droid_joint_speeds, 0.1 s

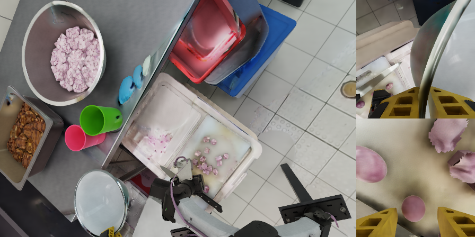R joints 58 132 106 -65 -1 63, 229 143 37, -3 0 -100, -9 -100 0, 39. L joints 48 68 83 -79 18 -63, 200 377 289, 51 10 -85, 81 26 52, 8. Camera 422 -157 869, 7 31 -95, -34 -88 -32

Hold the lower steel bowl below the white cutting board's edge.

[-0.15, -0.55, -0.43, 0.30, -0.21, -0.05, 0.58, -0.26, -0.20, -0.28, 0.10, -0.02, -0.03, 1.00]
